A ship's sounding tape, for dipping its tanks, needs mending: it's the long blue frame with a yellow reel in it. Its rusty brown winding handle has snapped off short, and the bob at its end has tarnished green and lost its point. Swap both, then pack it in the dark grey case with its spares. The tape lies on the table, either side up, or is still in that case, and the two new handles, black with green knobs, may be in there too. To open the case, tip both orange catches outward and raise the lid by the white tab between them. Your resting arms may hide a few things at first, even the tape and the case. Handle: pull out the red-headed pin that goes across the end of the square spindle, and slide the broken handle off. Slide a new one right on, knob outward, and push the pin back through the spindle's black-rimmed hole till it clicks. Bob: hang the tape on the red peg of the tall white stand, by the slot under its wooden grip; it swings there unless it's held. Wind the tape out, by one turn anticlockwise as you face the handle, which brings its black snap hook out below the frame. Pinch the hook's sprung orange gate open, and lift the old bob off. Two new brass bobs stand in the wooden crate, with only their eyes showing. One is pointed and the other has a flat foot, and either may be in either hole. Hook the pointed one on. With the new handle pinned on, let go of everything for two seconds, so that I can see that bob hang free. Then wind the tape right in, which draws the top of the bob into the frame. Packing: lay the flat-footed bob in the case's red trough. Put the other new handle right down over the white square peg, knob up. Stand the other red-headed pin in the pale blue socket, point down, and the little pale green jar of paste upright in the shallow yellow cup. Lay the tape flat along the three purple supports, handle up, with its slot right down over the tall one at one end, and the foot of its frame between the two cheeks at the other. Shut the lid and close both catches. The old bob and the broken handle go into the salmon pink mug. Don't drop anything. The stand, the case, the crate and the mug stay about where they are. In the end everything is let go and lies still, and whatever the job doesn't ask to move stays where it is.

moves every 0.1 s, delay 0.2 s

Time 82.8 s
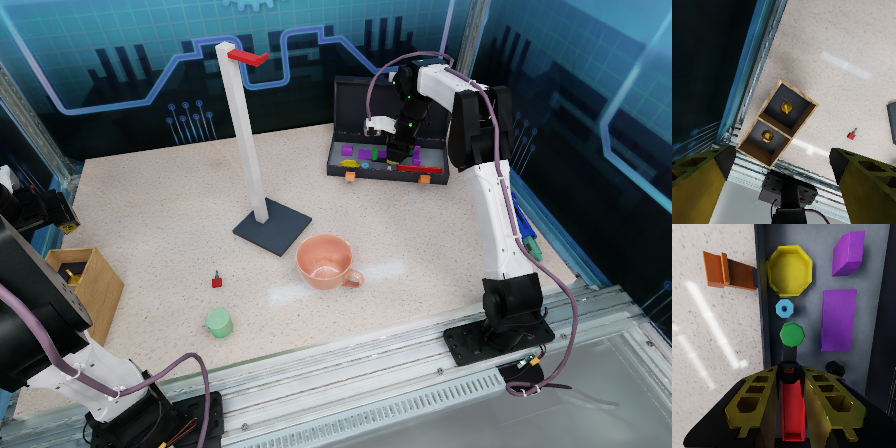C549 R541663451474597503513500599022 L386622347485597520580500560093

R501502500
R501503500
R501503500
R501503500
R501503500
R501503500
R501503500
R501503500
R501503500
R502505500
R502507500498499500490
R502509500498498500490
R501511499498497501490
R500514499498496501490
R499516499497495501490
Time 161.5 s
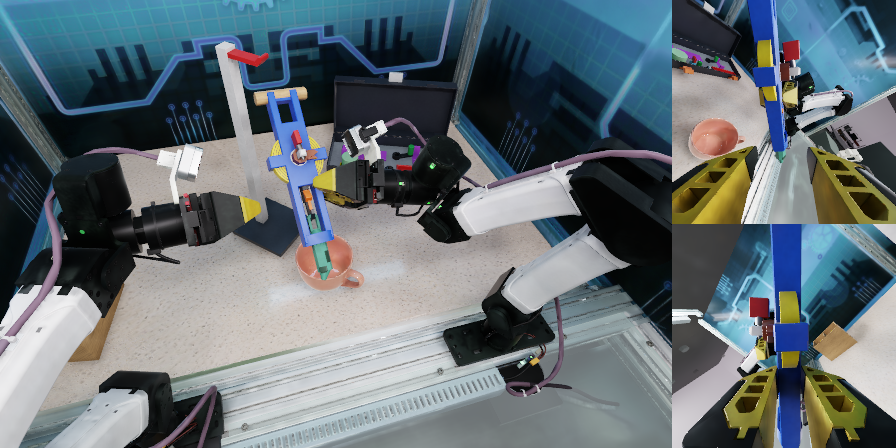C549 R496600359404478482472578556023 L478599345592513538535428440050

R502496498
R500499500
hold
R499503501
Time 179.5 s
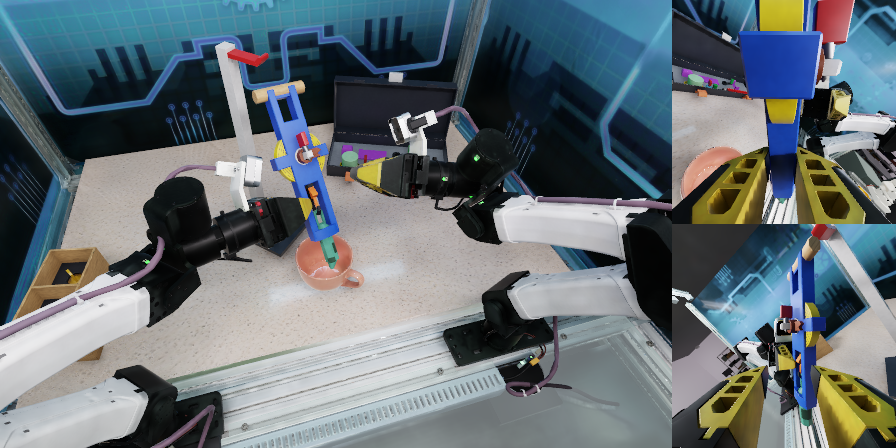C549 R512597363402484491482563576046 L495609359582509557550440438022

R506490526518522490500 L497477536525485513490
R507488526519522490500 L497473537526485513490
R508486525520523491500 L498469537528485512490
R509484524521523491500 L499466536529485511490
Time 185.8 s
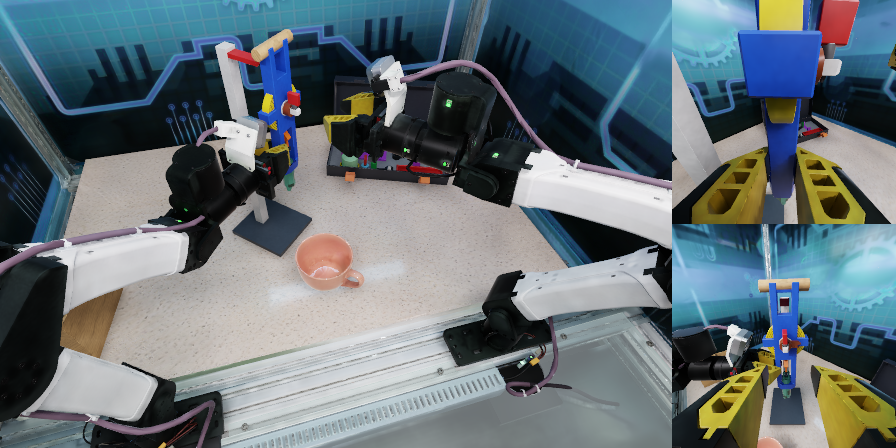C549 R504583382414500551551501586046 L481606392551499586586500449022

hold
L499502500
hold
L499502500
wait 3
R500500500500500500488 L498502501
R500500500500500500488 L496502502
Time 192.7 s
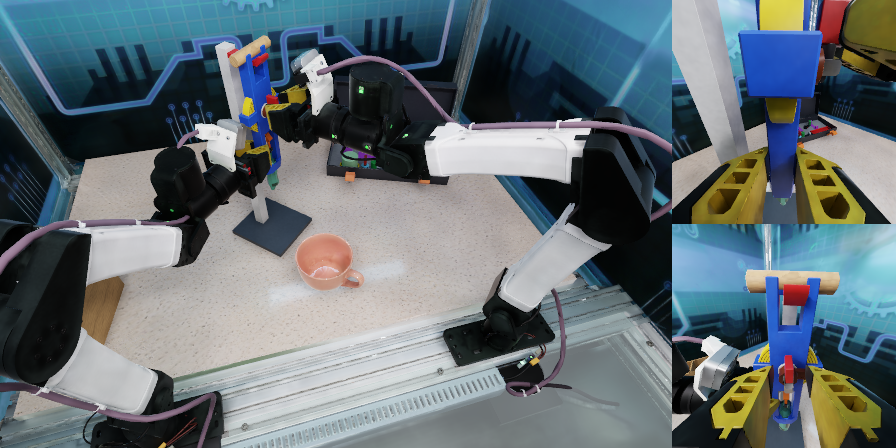C549 R478587395414502551551495586035 L472611398551498586586500449022

R498496501499500503500 L500502500
R499496501499500503500 L500502500
R499496501499500503500 L500502500
R499497501498500503500 L500502500
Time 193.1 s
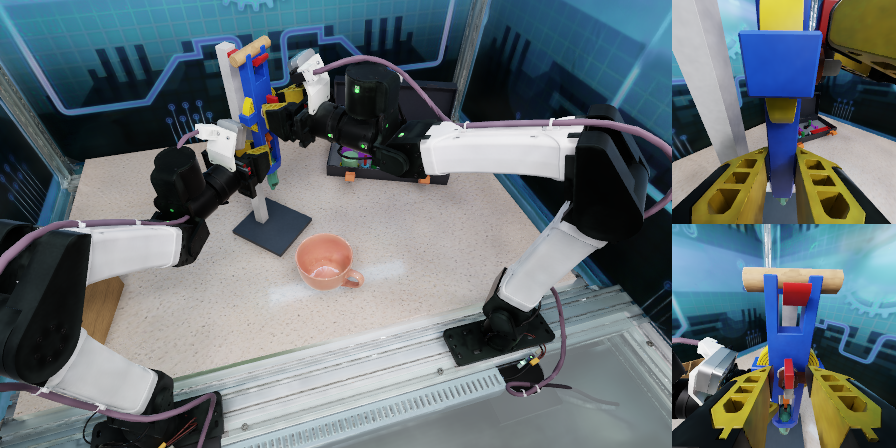C549 R477588396414502551551495586035 L472611398551498586586500449022

R499497501 L500502500
R499498500 L500502500
L500502500
hold
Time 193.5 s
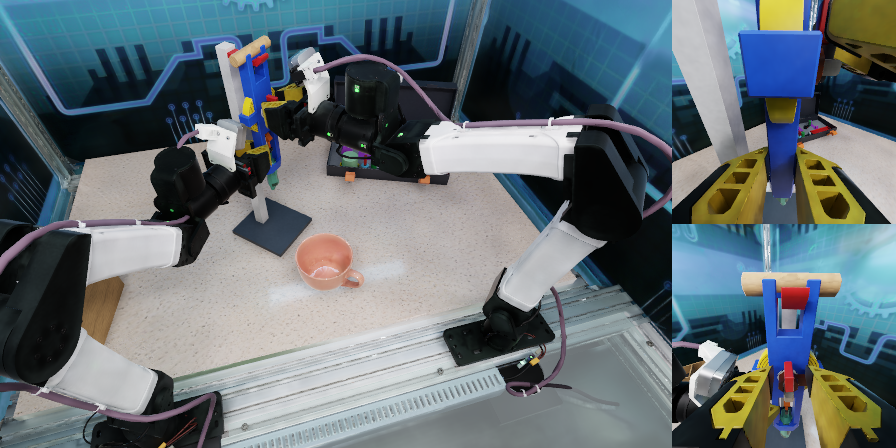C549 R477587396414500551551496586035 L472611398551498586586500449022

L500502500
hold
L500502500
hold
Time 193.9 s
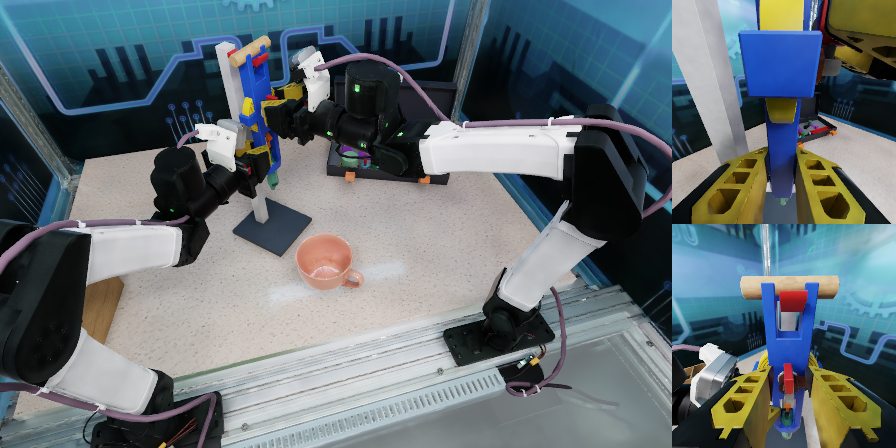C549 R477586396414500551551498586035 L472611398551498586586500449022

R500501500501500499466 L500502500
R500501500500500499466 L500502500
R500501500500500499487 L500502500
R500501500501500499494
R500501500500500499494
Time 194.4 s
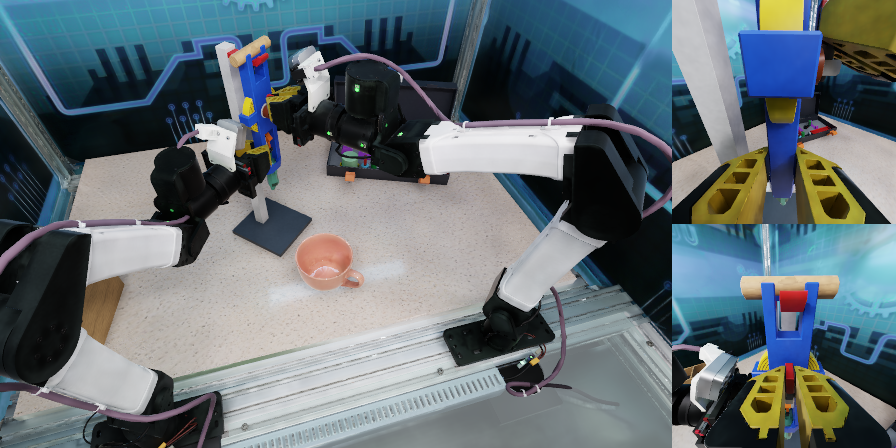C549 R477586396414500551551498586007 L472611398551498586586500449022

R500501500500500499494
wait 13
R501500500
R501497500
R501495500
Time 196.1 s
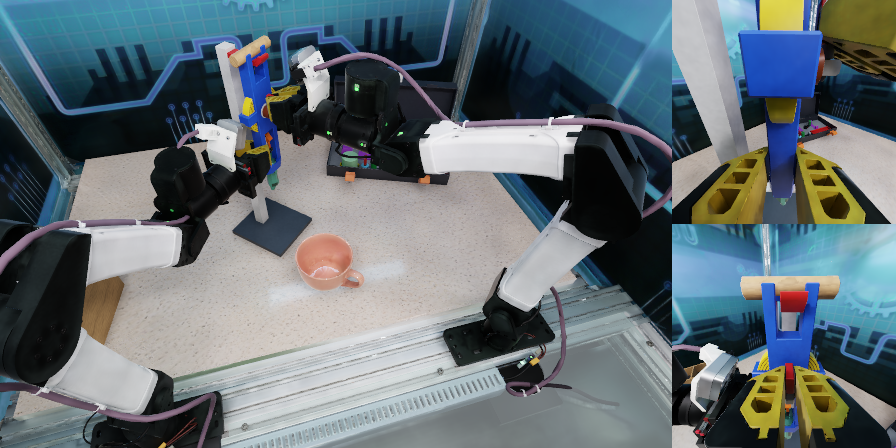C549 R477586396414500551551498586007 L472611398551498586586500449022

R501494500
R501492500
R501491500
R501489500
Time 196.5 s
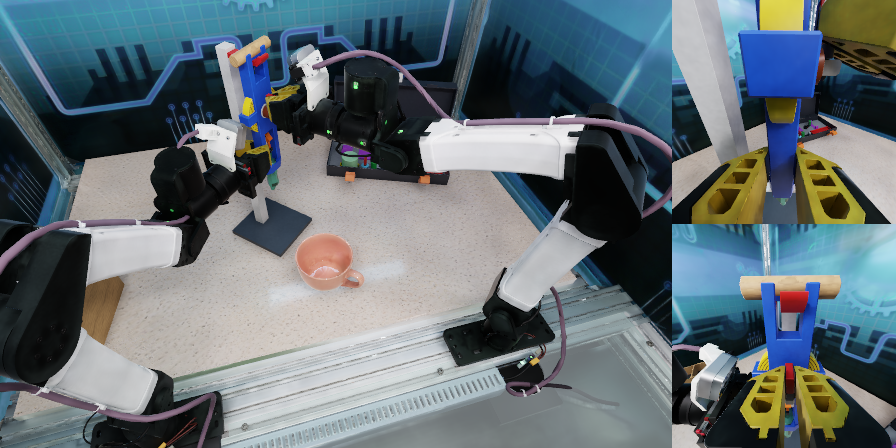C549 R477586396414502551551498586007 L472611398551498586586500449022

R501487500
R501484499502500503494
R501481499503500503494
R501478499503500504494
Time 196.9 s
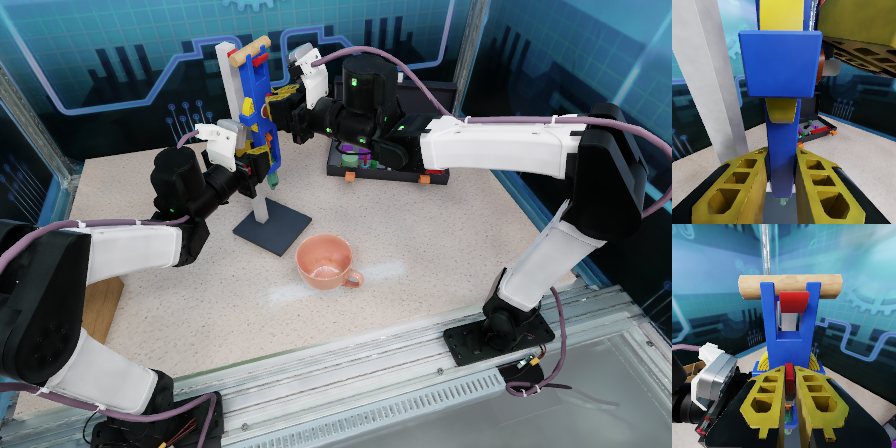C549 R476586396414504551551498586007 L472611398551498586586500449022

R502474499503500504494
R502475499503500505494
R502478499503500505494
R502480499504500505494
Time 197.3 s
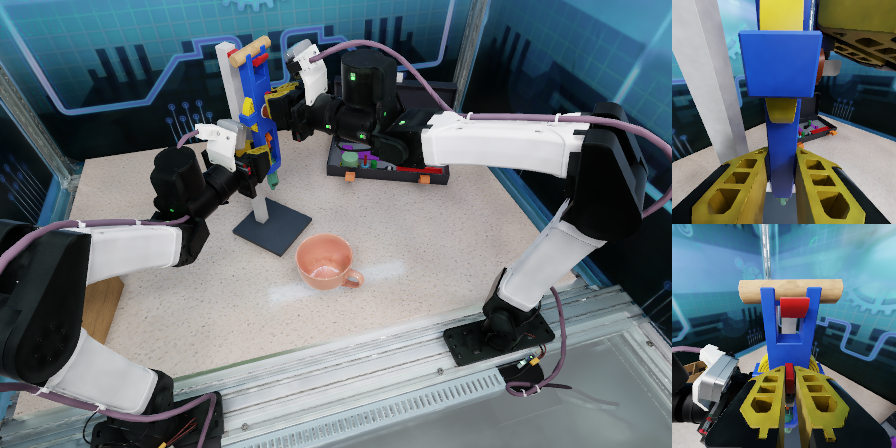C549 R476585396414506551551498586007 L472611398551498586586500449022

R502481499504500505494
R502481499504500505494
R502481499504500505494
R502482499503500505494
R502484499503500505494
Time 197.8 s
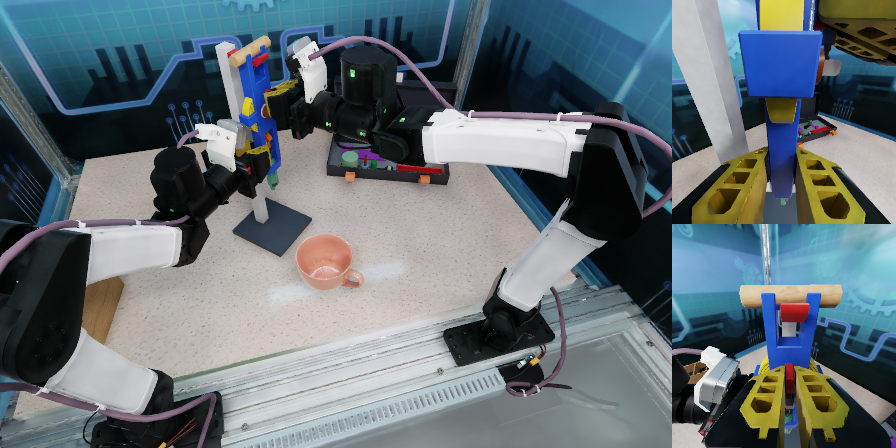C549 R476584396414506551551497586007 L471611398551498586586500449022

R502488499502500504494
R502496499
R502500499
R502502499
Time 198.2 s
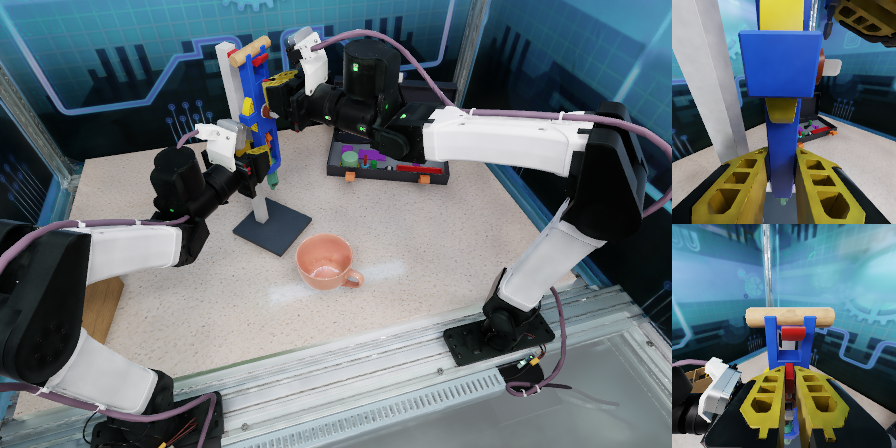C549 R476580396414501551551497586007 L471611398551498586586500449022

R502502499
R502502499
R501503500
R501505500
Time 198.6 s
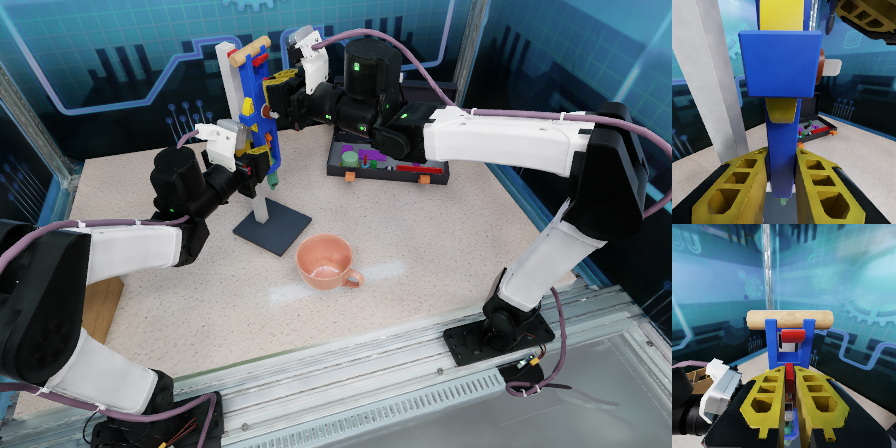C549 R476579396414500551551497586008 L471611398551498586586500449022

R500506501
R500506501
R500506501
R505506498
R510506495
R514506493
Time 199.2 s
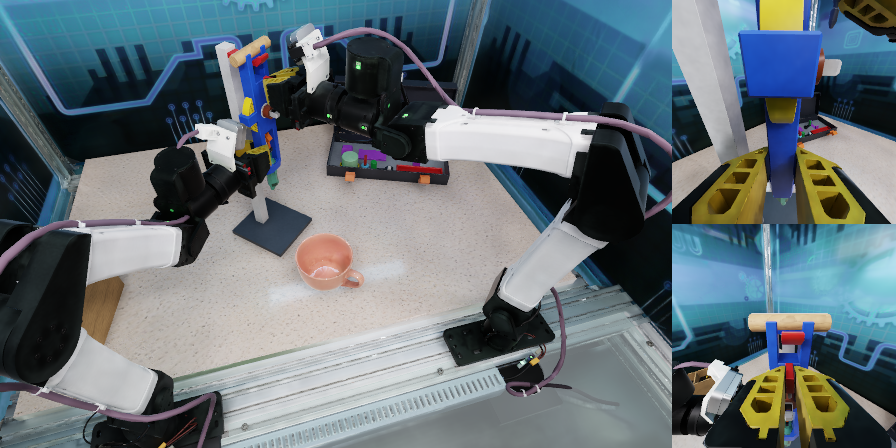C549 R477579396414499551551497586008 L471611398551498586586500449022

R515504492
R517505490
R519507489
R523521491495501494494
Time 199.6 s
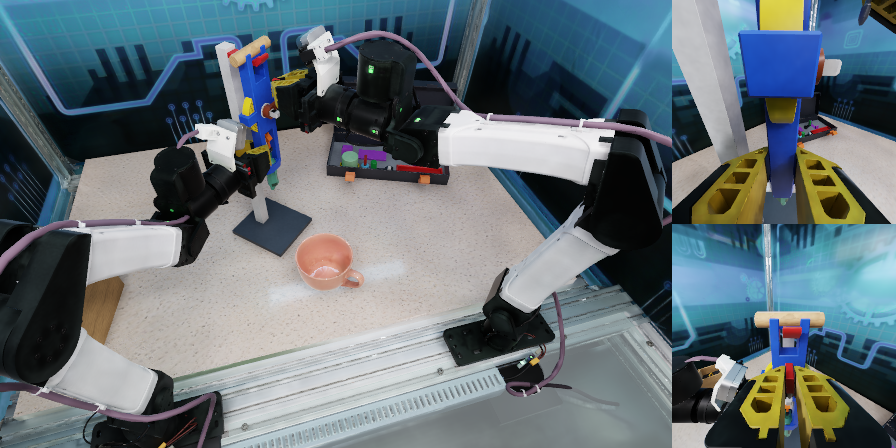C549 R481578393414498551551497586008 L471611398551498586586500449022

R525534495492503490494
R523549502488504485494
R520560507484505482494
R515559509484505483494
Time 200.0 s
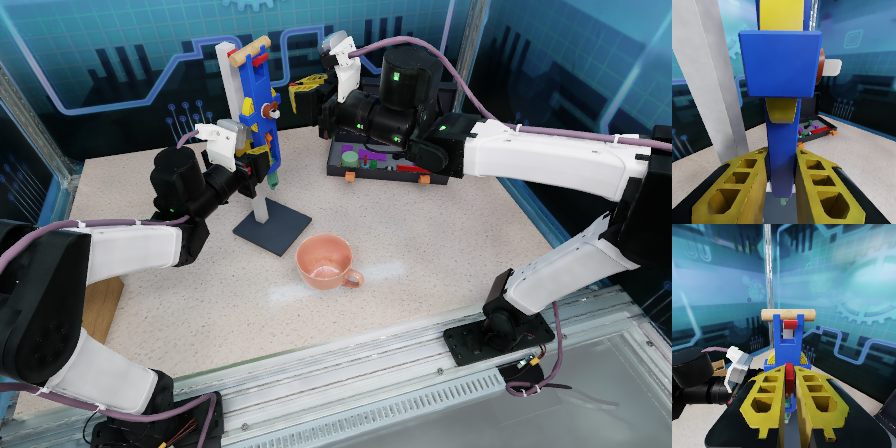C549 R489579389414499552552497586008 L471611398551498586586500449022

R516562508483505482494
R518561507483506482494
R519556507484506484494
R521556506483506484494
